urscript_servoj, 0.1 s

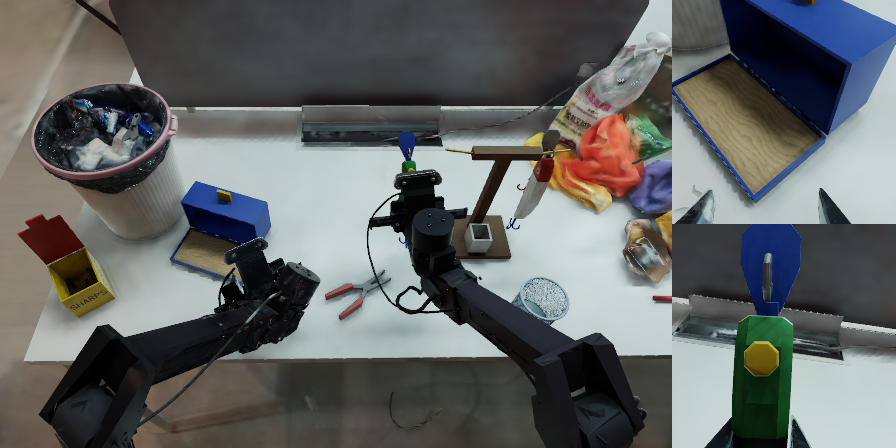R joints 24 108 71 28 18 0, 544 -113 197, 97 10 -20, 12 -99 7, 24. L joints -36 106 60 -7 -56 -49, 414 190 90, 73 48 -48, 56 -83 2, 49. Camera -1 6 867, 57 2 -82, 5 -100 1
servoj([0.4217, 1.8903, 1.2337, 0.4855, 0.3227, -0.0061]) # right
rq_move(185) # right
servoj([-0.6206, 1.8425, 1.0538, -0.1283, -0.9714, -0.8516]) # left
rq_move(112) # left

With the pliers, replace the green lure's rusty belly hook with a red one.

servoj([0.3910, 1.9735, 1.2021, 0.8098, 0.3612, -0.0229]) # right
rq_move(255) # right
servoj([-0.5188, 2.2176, 1.6396, -0.7844, -1.1037, -1.3604]) # left
rq_move(114) # left
